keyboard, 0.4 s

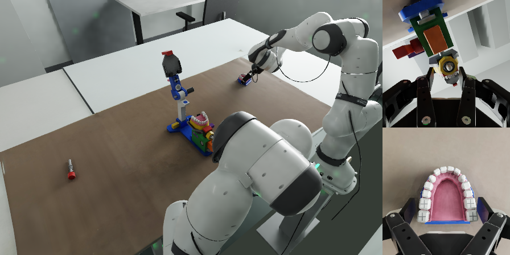R 352 852 1298, -38 87 31, 63 0 78, 87. L 115 751 681, -72 -1 70, -64 -38 -67, 46. Camera 868, 0 70 71, 100 0 0

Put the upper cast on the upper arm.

L> d4 s5
